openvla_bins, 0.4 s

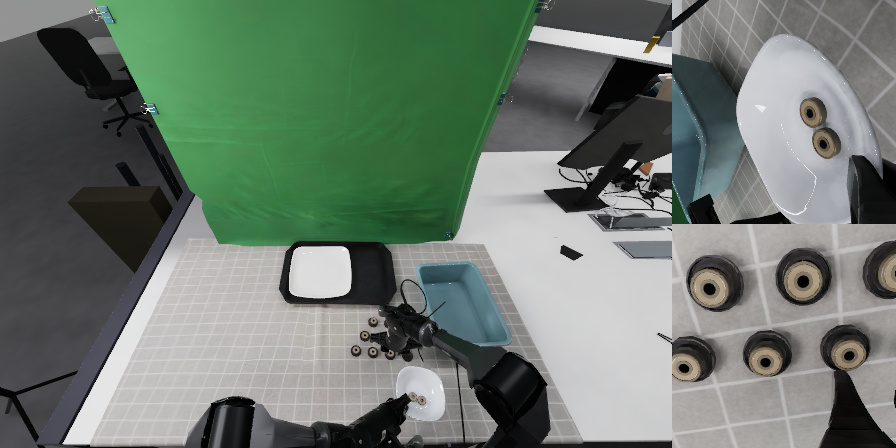R 173 381 838, 5 68 73, 99 8 -14, 29. L 170 470 710, 64 17 75, -54 79 28, 3. Camera 923, -2 -69 -72

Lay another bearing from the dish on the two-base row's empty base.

135 126 93 119 164 170 72 128 128 128 128 128 128 0
